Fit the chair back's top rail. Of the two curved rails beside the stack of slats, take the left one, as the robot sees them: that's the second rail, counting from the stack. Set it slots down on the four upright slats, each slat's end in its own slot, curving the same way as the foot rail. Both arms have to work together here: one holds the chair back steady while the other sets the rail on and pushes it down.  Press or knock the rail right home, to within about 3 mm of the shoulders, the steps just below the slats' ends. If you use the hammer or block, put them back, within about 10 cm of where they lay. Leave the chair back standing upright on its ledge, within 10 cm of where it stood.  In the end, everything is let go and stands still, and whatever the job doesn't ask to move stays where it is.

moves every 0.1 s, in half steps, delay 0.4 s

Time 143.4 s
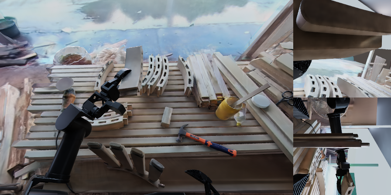C555 R521642260414493551551500586105e613608168 L477623376559492580521598494034e425631244

R439476535e470556521
R472482517e485526510
R492492506
hold
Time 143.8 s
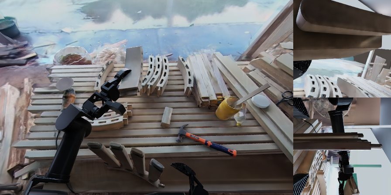C555 R505642268414494551551500586105e608617170 L477623376559492580521598494034e425631244

hold
hold
hold
hold
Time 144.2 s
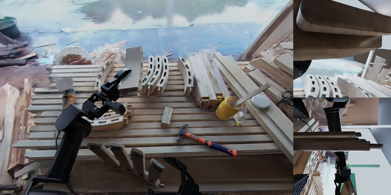C555 R501640271414492551551500586105e605622172 L477623376559492580521598494034e425631244

R500500500502500501460
R500500500500500500460
R500502500500500500460
R500500500500500500460
R500500500500500500460
R500500500500500500460
R500500500500500500460
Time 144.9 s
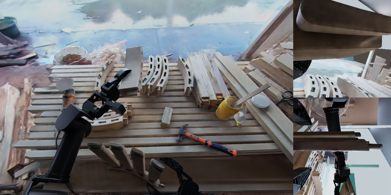C555 R501640271414492551551500586069e605623172 L477623376559492580521598494034e425631244

R500500500500500500466
R500500500500500500479
R502500501500500500483
R502500501500500500483
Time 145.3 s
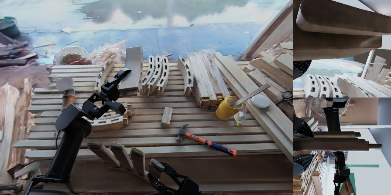C555 R501640271414492551551500586021e605623172 L477623376559492580521598494034e425631244

R500500500500500500483
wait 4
L500492500504500501490e498496501
L504466501511502505490e492490506
L509430496523502515490e484478512
L518390488538504521490e473466515
L527364476549508526490e466452520
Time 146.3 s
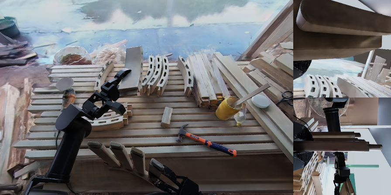C555 R501640271414492551551500586017e605623172 L477622376559492580521598494034e424630244

L536350460558512530490e461442521
L547342440563516534490e455434519
L555346418568520539490e453426514
L562360394571524542490e450418507
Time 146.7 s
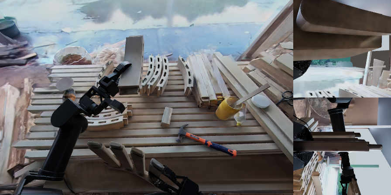C555 R501640271414492551551500586017e605623172 L479604374563481576508598517034e419625246

L563382376571528544490e448414500
L558412360568530547490e450412493
L550444352566534549490e451412483
L536476350561536552490e455412475
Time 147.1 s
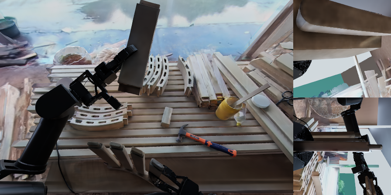C555 R501640271414492551551500586017e605623172 L489574358579468553491578561034e410611248

L518506356554536554490e457416468
L497526365547534554490e461422459
L480542376542532553490e465430453
L466552389534530551490e470438450
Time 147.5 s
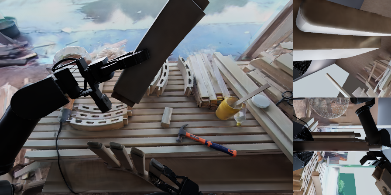C555 R501640271414492551551500586017e605623172 L500561327597482517491537592034e401594245

L453554404526526549490e474448450
L445552419521520545490e478456451
L444546433516516540490e482466452
L446540446512514532490e486474459
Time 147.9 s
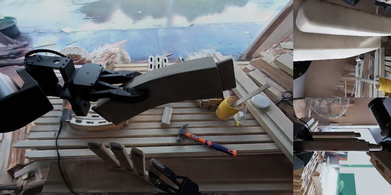C555 R501640271414492551551500586017e605623172 L497570299598518490508508599034e394580237

L453532460510510525490e489480466
L463522476507506519490e493486473
L478510488503502511490e496492484
L492504500e499498496
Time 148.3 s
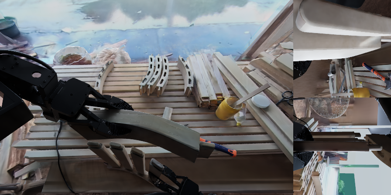C555 R501640271414492551551500586017e605623172 L487580283586547480522501597034e390573228

L496502507
L495500509
L495498509
L495498509
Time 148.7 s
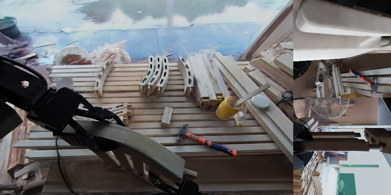C555 R501640271414492551551500586017e605623172 L482583278580555478526501597034e389571224

L497498510
L498500506
L499500504
hold
hold
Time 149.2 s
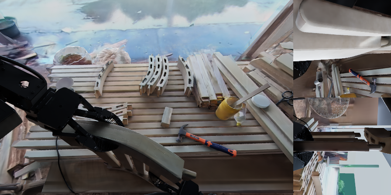C555 R501640271414492551551500586017e605623172 L482583279580555478526500597034e389571224

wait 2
L500514500
L500526500499498504490
L499536496498500506490
L500534494498500506490
L501524496
L501516496
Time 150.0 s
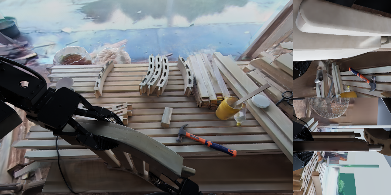C555 R501640271414492551551500586017e605623172 L482585280580556480524500597034e388571224

L501514498
L501516498
L501516498
L501516496
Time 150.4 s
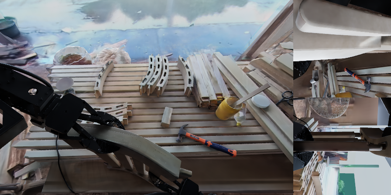C555 R501640271414492551551500586017e605623172 L482589279579558480524501597034e388572223

L501516496
L501516498
L500516500
L500516500
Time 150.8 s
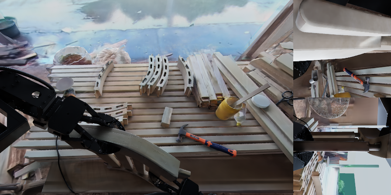C555 R501640271414492551551500586017e605623172 L482591279579558480524501597034e388573223

L501512498
L501506498
L501504498
L501504498
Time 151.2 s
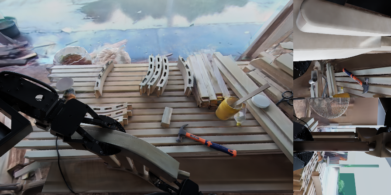C555 R501640271414492551551500586017e605623172 L482594279579558480524501597034e388574222

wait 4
L500506500
L500510500
L500514500499500502490
L499516502
L499518502
L500522500497500503490
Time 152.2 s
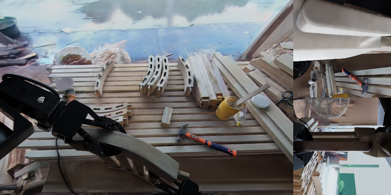C555 R501640271414492551551500586017e605623172 L482595279579558479525501597034e388574222

L499520502
L499512502
L499512502
L500512500
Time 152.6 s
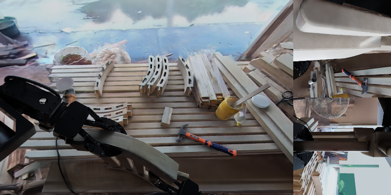C555 R501640271414492551551500586017e605623172 L482597279579558479525501597034e388575222

L500512500
L499512502
L499512502
L500510500
L498512499
L498512499
L500512500
L500512500
L498510499
L500506500
L500502500500500500490
L500504500500500500532
L500504500500500500532
L500504500500500500529
L500504500500500500514
L500504500499500502505
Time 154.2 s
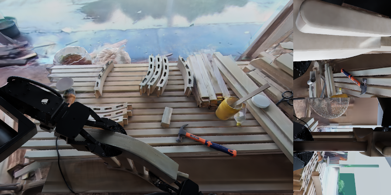C555 R501640271414492551551500586017e605623172 L482597279579558479525501597035e388575222

L501504498
hold
hold
L483470508
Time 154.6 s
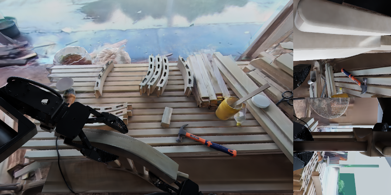C555 R501640271414492551551500586017e605623172 L482597279579558480524501597064e388575222

L467440516
L458420524
L459418522
L475450514
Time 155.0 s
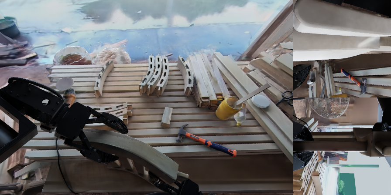C555 R501640271414492551551500586017e605623172 L481596279578558478525502597065e388574223

L494480509
hold
hold
hold
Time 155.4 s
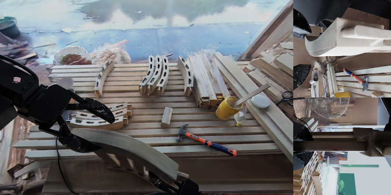C555 R501640271414492551551500586017e605623172 L473583283579558479525501597065e388571224

hold
R500500500500500500535
R500500500500500500535
R500500500500500500531
R500500500500500500514
hold
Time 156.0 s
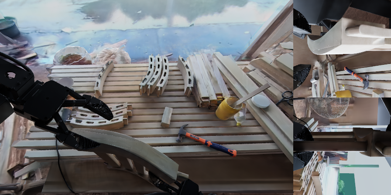C555 R501640271414492551551500586020e605623172 L474583283578558479525501597065e389570224

hold
hold
hold
hold
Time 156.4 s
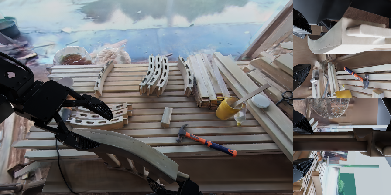C555 R501640271414492551551500586051e605622172 L474582283578558479525501597065e389570224

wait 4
R515504490e510486494
R547508471e528456487
R574514456e543432480
R565514460e537438485
R533512478e519468493
R508506492
hold
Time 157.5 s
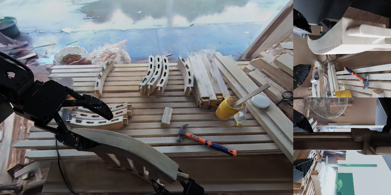C555 R509640266415490551551500586051e608618170 L474582283578558479525501597065e389570224

hold
hold
hold
hold
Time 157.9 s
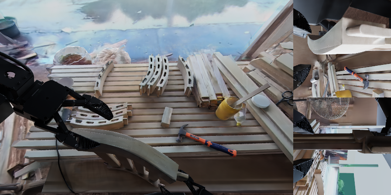C555 R513641264414492551551500586051e611612169 L474582283578558479525501597065e389570224

hold
hold
hold
hold
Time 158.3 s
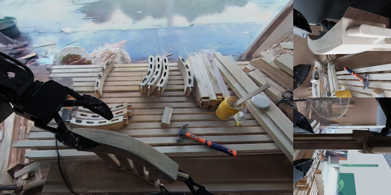C555 R513641264414492551551500586051e612612169 L474582283578558479525501597065e389570224

hold
hold
hold
hold
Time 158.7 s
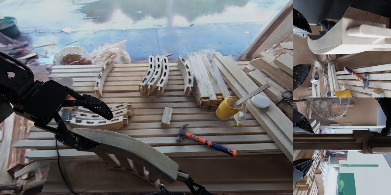C555 R513641264414492551551500586051e612612169 L474582283578558479525501597065e389570224

done
